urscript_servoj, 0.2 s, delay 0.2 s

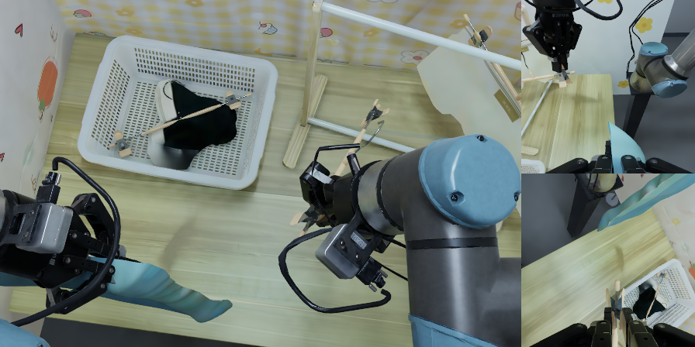R joints 99 -113 107 -92 -72 42, 320 -11 472, 10 33 -94, 51 80 33, 14. L joints 79 -129 111 -78 -129 -102, 214 200 531, -4 -64 -77, -100 5 2, 6. Camera 124 40 1255, 29 4 -96, 12 -99 0
servoj([1.7299, -1.9784, 1.8614, -1.6069, -1.2592, 0.7333]) # right
rq_move(214) # right
servoj([1.3739, -2.2552, 1.9308, -1.3586, -2.2537, -1.7722]) # left
rq_move(237) # left

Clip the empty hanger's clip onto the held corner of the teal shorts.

servoj([1.7721, -1.9701, 1.7662, -1.4113, -0.9805, 1.2969]) # right
rq_move(254) # right
rq_move(255) # left
